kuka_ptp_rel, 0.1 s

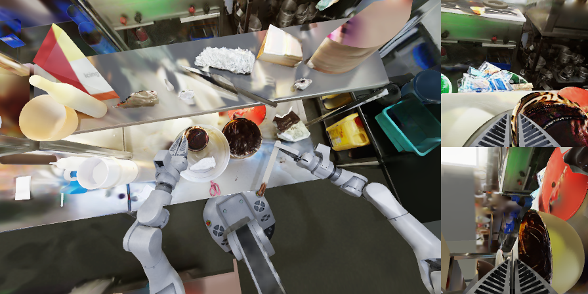R joints -108 -57 28 -99 133 -31 22, 440 -372 203, 86 46 -24, -19 -15 -97, 2. L joints 24 17 17 -105 -41 69 3, 684 2 250, 66 -50 -56, -50 -85 17, 8. Camera 483 -86 920, 12 -6 -99, -50 -87 -1

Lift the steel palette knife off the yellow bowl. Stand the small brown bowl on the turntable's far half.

R: PTP_REL {A1 0.63, A2 -0.99, A3 -0.48, A4 1.18, A5 0.43, A6 -1.24, A7 0.29}
R: GRIP(0.0)
L: PTP_REL {A1 0.07, A2 0.17, A3 0.16, A4 0.20, A5 0.05, A6 -0.40, A7 -0.10}
L: GRIP(2.4)
